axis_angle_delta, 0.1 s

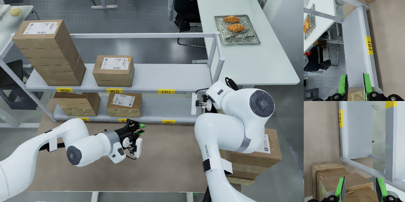R 447 -395 405, 51 19 -84, 86 -4 52, 45. L 408 -106 281, 56 -59 -57, -66 9 -75, 23. Camera -7 -210 1118, 56 6 -82, 2 -100 -6

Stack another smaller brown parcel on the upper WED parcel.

right position: -2.9 -4.5 2.9; rotation: 0.59 0.78 0.20 5.2; gripper: 4.6
left position: -2.4 -5.4 2.2; rotation: -0.37 0.65 -0.66 2.9; gripper: 3.4
